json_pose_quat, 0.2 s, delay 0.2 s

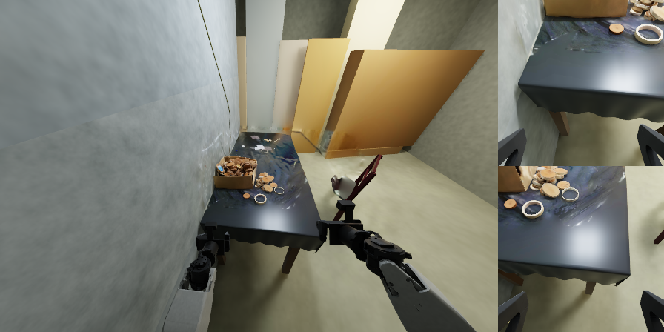R 450 -242 374, 79 0 -61, -1 -100 0, 89. L 490 212 219, 85 0 -52, 0 -100 1, 89. Base. Camera 152 61 854, 81 0 -58, 0 -100 0
{"right": {"position": [0.450, -0.242, 0.374], "rotation": [0.001, 0.898, -0.003, 0.440], "gripper": 0.089}, "left": {"position": [0.490, 0.212, 0.219], "rotation": [0.003, 0.873, 0.001, 0.488], "gripper": 0.089}, "base": [0.000, 0.000, 0.000]}

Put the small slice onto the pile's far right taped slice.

{"base": [0.016, -0.013, -0.003]}
